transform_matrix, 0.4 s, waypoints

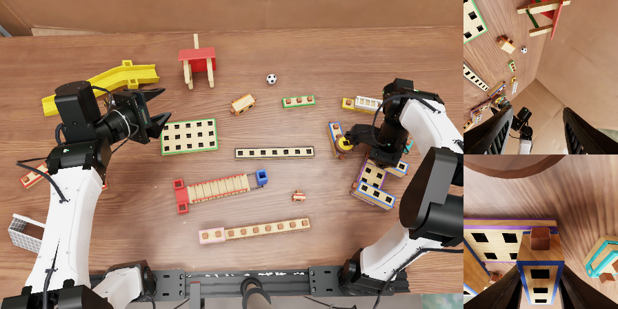R 295 -370 57, -15 -23 -96, 87 -49 -2, 31. L 371 176 251, 64 -64 -43, 64 13 75, 53. Camera 27 32 872, 34 0 -94, -2 -100 -1
right matrix: 0.468 0.871 -0.152 0.295 0.841 -0.491 -0.225 -0.370 -0.271 -0.022 -0.962 0.057; gripper: 0.031
left matrix: 0.423 0.644 0.637 0.371 0.757 0.135 -0.639 0.176 -0.498 0.753 -0.431 0.251; gripper: 0.053

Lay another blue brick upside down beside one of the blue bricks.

right matrix: 0.464 0.862 -0.204 0.278 0.859 -0.494 -0.134 -0.353 -0.216 -0.113 -0.970 0.028; gripper: 0.000
left matrix: 0.423 0.645 0.637 0.371 0.758 0.133 -0.639 0.176 -0.497 0.752 -0.432 0.251
